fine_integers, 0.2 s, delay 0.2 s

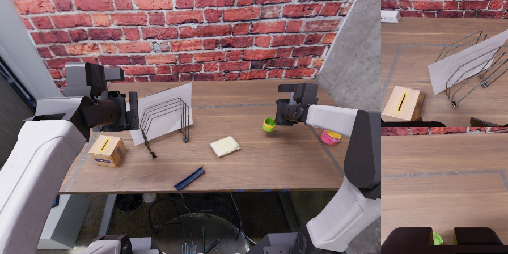R 461 -316 96, 78 -4 -63, -5 -100 0, 2. L 308 247 251, 78 -1 -63, 0 -100 2, 73. Camera -73 53 630, 70 -1 -72, -2 -100 -1
46092,-31621,9552,28181,-727,13450,182,30753,24668,25087,28210,181,13397,7283

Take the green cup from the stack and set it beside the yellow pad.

46737,-26414,9671,28279,280,13846,0,30748,24666,25086,28222,177,13393,7283
